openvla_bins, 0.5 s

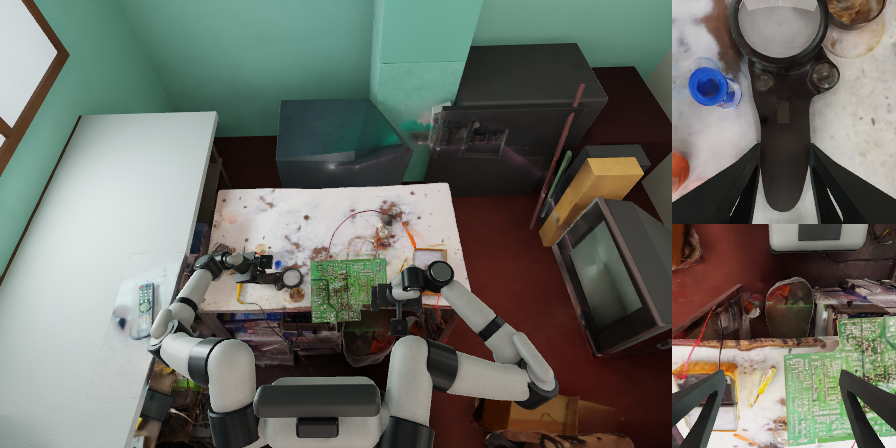R 165 236 1120, 2 52 86, -100 0 2, 89. L -254 182 1337, 48 49 73, -6 84 -53, 37. Camera 1239, -3 -53 -85

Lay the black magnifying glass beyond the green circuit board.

128 128 128 128 128 128 252 129 111 115 129 128 128 0
